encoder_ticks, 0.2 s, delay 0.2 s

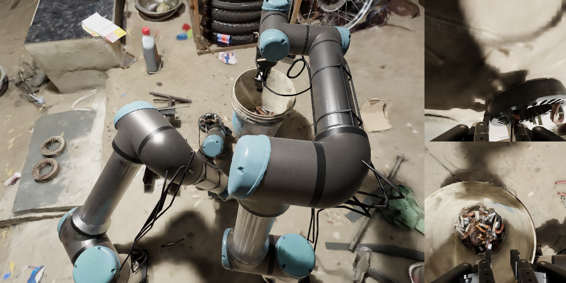R joints 78 -82 82 -90 -90 -72, 566 -266 328, 0 0 -100, -87 50 0, 30. L joints 36 -43 109 -201 -56 -11, 637 -115 22, 80 -14 -58, 34 91 25, 27. Camera -120 -47 1004, 56 -2 -83, -7 -100 -2
2934,1117,2980,1023,1020,1231,30,2454,1557,3293,-244,1416,1923,27

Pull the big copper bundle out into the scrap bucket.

2934,1117,2980,1023,1020,1230,29,2454,1557,3293,-244,1416,1923,40
